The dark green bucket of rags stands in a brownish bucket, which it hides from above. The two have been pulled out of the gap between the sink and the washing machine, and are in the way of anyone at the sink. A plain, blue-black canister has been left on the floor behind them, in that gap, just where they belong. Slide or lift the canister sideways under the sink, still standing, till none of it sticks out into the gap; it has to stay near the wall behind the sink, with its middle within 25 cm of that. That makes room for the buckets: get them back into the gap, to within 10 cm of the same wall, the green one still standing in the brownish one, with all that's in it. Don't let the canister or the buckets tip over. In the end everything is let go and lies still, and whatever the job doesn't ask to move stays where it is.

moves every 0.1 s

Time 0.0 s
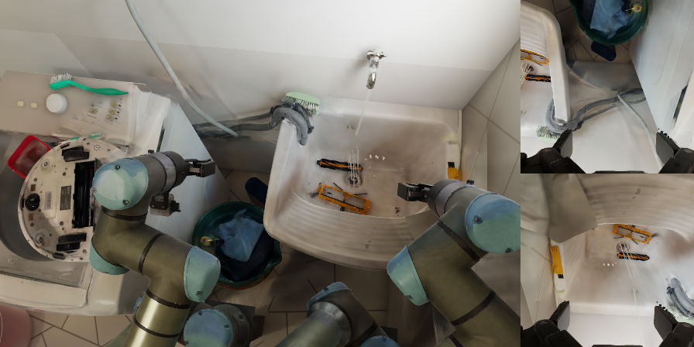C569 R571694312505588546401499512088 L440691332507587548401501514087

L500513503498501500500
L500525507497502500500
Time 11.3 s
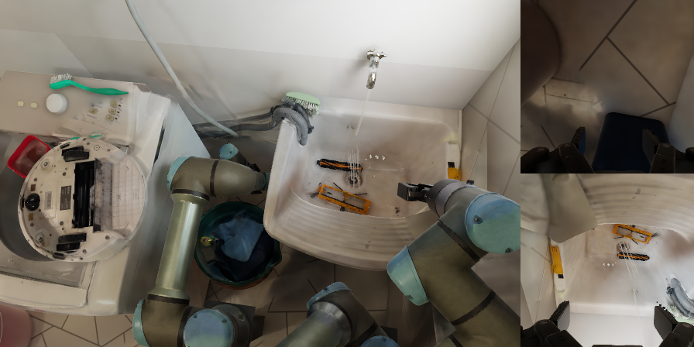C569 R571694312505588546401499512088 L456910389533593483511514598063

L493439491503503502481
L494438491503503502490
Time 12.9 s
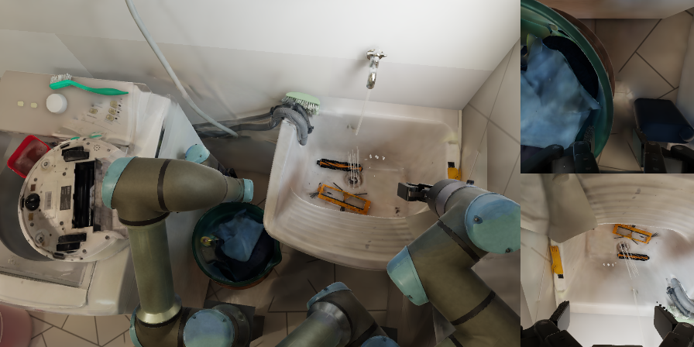C569 R571694312505588546401499512088 L439841357526596487518508598044

L494497485
L497498495
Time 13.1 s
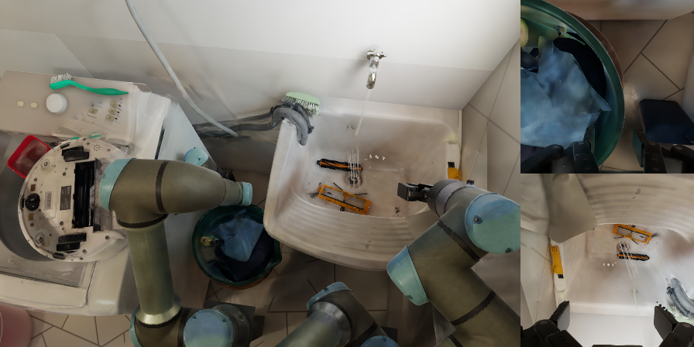C569 R571694312505588546401499512088 L438840354525596487518509598044

L499498501
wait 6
L502511502
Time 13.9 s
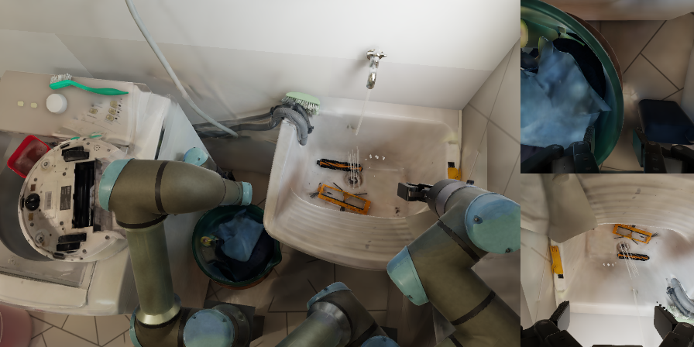C569 R571694312505588546401499512088 L438840354525596487518509598044

L504522503500500501500
L506530503
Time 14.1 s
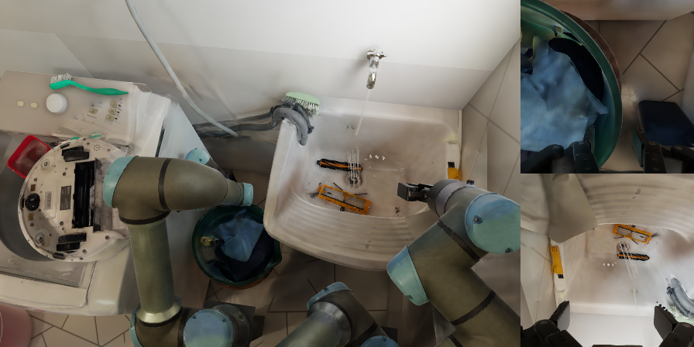C569 R571694312505588546401499512088 L439844355525596487518509598044

L506528501500500502500
L505524499
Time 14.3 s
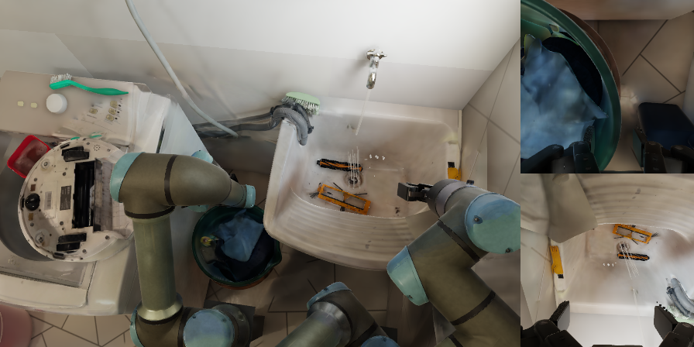C569 R571694312505588546401499512088 L440848355524596487518509598044

L505522498
L505521497
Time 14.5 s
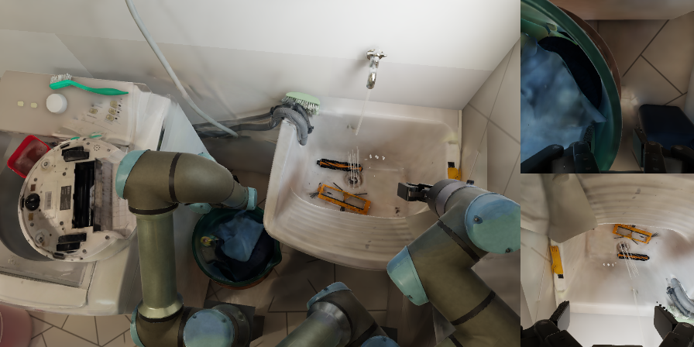C569 R571694312505588546401499512088 L440853355523596487518509598044

L506521497
L506521497
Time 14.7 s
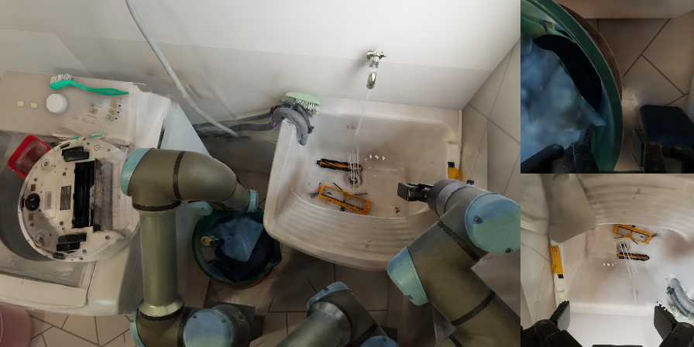C569 R571694312505588546401499512088 L441857354523596487518509598044

L506520498
L504513498500500500460
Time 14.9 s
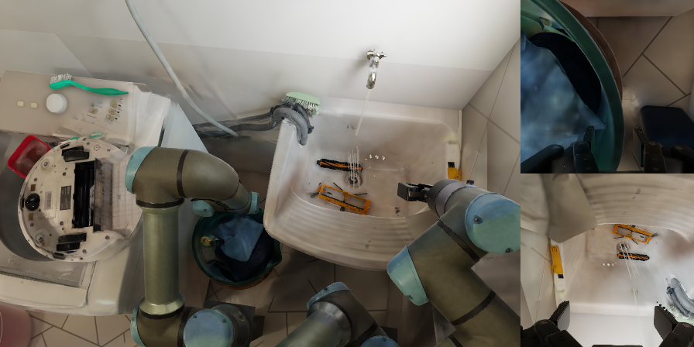C569 R571694312505588546401499512088 L442860354523596487518509598044

L502506499500500500460
L501501499500500500460
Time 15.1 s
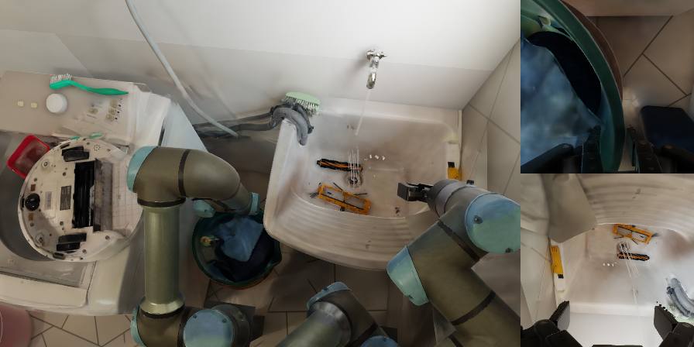C569 R571694312505588546401499512088 L442860354523596487518508598029

L501501500500500500470
L501501500500500500485
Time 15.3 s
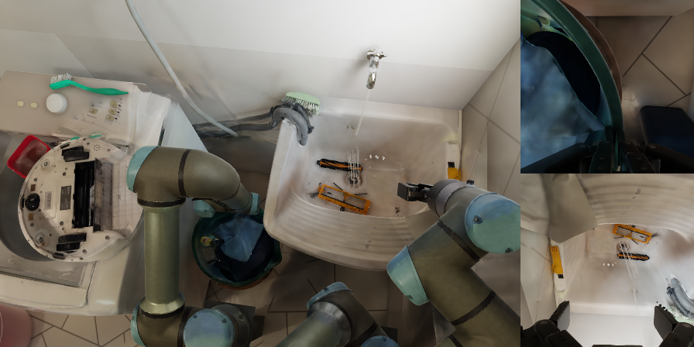C569 R571694312505588546401499512088 L442860354523596488518508598005

L501501499500500500495
L501501499500500500495
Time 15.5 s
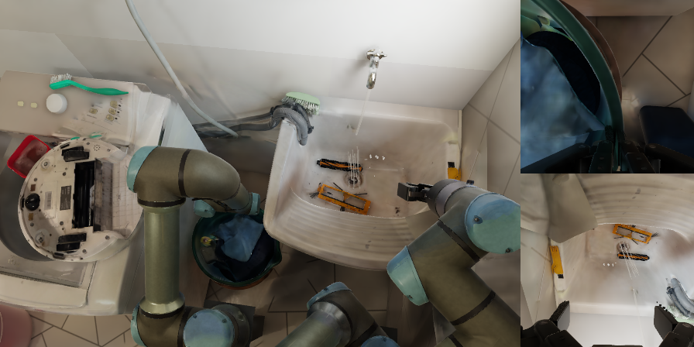C569 R571694312505588546401499512088 L443860354523596488518508598005

L500501499500500500495
hold
